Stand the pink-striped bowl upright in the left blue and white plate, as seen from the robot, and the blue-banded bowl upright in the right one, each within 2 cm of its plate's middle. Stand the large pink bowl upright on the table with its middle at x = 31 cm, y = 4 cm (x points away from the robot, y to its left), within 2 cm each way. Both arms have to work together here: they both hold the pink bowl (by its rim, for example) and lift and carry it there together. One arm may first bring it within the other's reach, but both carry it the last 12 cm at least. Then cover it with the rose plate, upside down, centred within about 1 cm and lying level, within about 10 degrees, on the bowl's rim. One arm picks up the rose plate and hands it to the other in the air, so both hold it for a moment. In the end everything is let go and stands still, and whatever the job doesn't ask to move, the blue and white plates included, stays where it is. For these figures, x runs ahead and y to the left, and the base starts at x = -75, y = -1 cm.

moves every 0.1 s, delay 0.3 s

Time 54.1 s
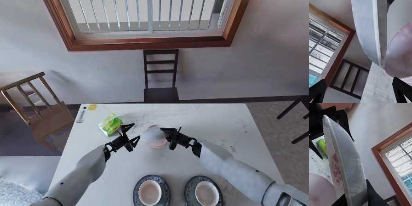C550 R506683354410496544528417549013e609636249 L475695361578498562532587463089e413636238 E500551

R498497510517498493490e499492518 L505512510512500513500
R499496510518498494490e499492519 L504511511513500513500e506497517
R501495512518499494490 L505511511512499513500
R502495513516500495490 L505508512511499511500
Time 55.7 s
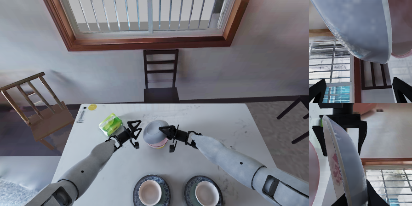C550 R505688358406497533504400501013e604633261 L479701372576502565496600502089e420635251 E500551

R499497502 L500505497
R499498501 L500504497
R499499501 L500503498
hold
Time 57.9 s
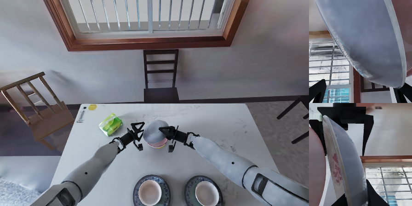C550 R505694361407495535505400499013e596635262 L484703370576502565495600502089e422636250 E500551

R499502497
R499502498
R500502498
hold
hold
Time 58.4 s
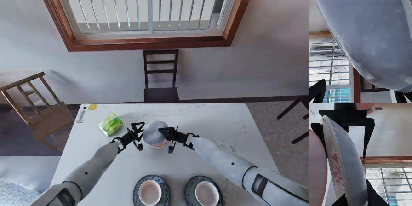C550 R505694360406495535505400499013e596635262 L484703370576502565495600502089e422636250 E500551

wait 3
R500502500499499493540
R501504500498499487540
R502506500497500485533
R506512502495501484513 L501496500
R506518501495501484500 L500497500
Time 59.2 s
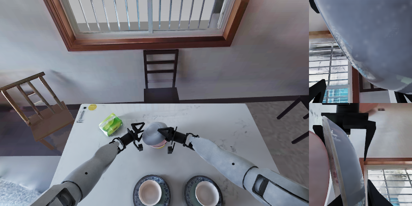C550 R503695359406500533500400501029e597635261 L483704370576504565494600501089e422637250 E500551

R504520500495500485500
R503516500495500485500
R501510502495500485500
R505503499497500491500
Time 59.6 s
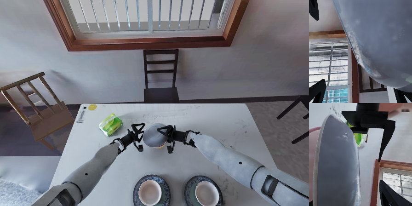C550 R504700359408523533479403508051e603633261 L484704369576504565494600501090e422637250 E500551

R512501498499500497500
R520503496
R525506494
R526505494 Le505503499
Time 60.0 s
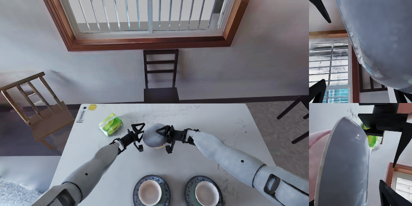C550 R504702359412538530465407513051e604632261 L484704369576504565494600501090e422637250 E500551

R524505492 Le506503498
R521505492
R520504493 L503503498
R516509496
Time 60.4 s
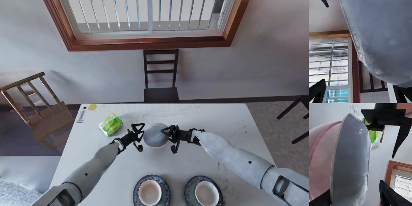C550 R511701358413537531464407512052e610631259 L484704370576504565494600502090e422637249 E500551

R513513497
R511518497 L501501500
R510521496 L501502501
R514516494 L500508500
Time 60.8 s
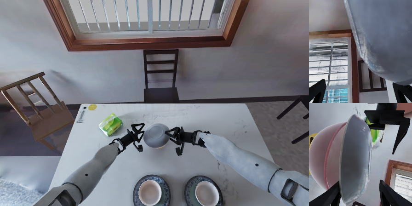C550 R517702356413537531465407512052e614630257 L484704369576504565494600501090e423637249 E500551

R518509491 L500513500
R523498489 L490509503
R530492490 L480504505
R529484492 L472489502
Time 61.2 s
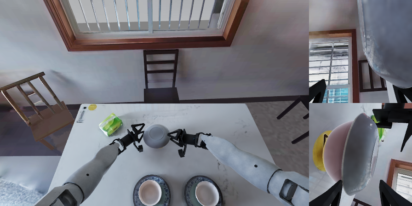C550 R521706355413537531465407512052e615630257 L484705370575503566495600502090e424638249 E500551

R525479493 L468478498
R517477494 L469465494
R513479494 L472463489
R509487495 L483471488e470493476
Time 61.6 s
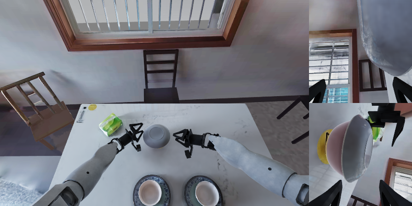C551 R528702356412536531466407512052e623629257 L479706374576501565496600502090e423639253 E500551

R506492496 L490479491e482496482
R505500497 L494493495
R505504498 L500500494
R504506498 L500503497
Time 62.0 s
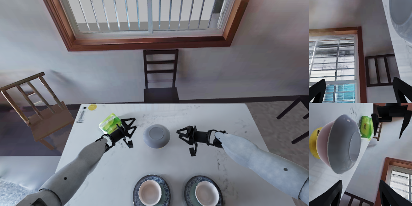C551 R531692355412536531466407511052e630625255 L470691373575501566495600503090e409636245 E500551

R504507498 L499504498
R503505499 L498504499
R502503500 L498503499
L499502499
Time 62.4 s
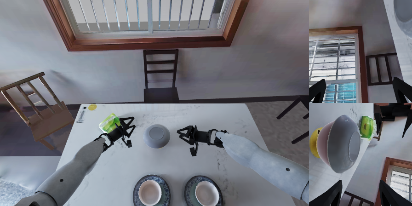C551 R532692354412537531465407512052e631625254 L470689372575501566495600503090e407635243 E500551

L499502499
hold
hold
hold
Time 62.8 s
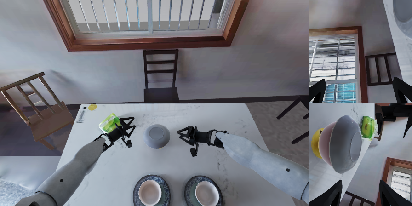C551 R532692354413538531464407512052e631625254 L470689372575502566495600503090e407635243 E500551

hold
hold
hold
hold
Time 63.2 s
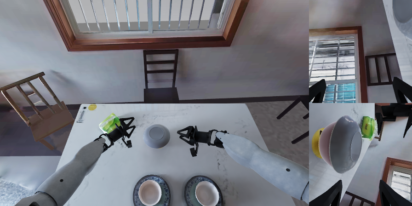C551 R532692354413538531464407512052e631625254 L470689372575502566495600503090e407635243 E500551

hold
hold
hold
hold
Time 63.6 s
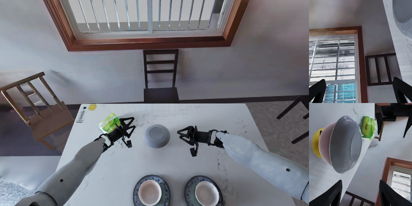C551 R532692354413538531464407512052e631625254 L470689372575502566495600503090e407635243 E500551

hold
hold
hold
hold
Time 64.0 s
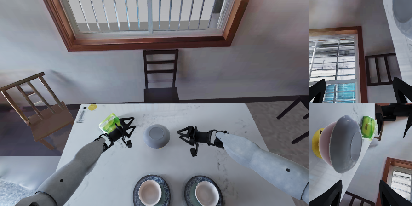C551 R532692354413538531464407512052e631625254 L470689372575502566495600503090e407635243 E500551

done
